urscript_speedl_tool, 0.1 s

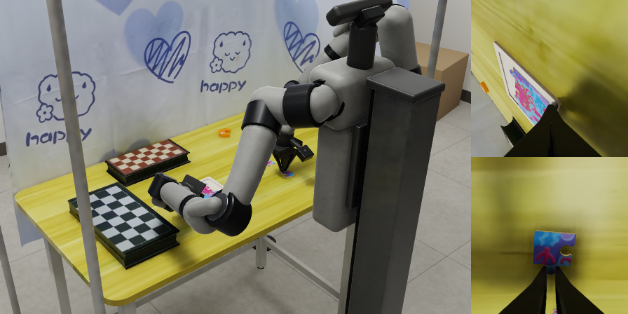R 151 954 1635, 0 100 -1, -77 0 -63, 7. L -107 956 1452, 29 65 70, -46 74 -49, 0. Camera 969, 0 49 87, 100 0 0

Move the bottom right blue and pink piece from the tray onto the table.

speedl(in_tool([0.000, 0.000, 0.000, 0.00, 0.00, 0.00]), a=5) # right
rq_move(255) # right
speedl(in_tool([0.000, 0.000, 0.000, 0.00, 0.00, 0.00]), a=5) # left
rq_move(255) # left
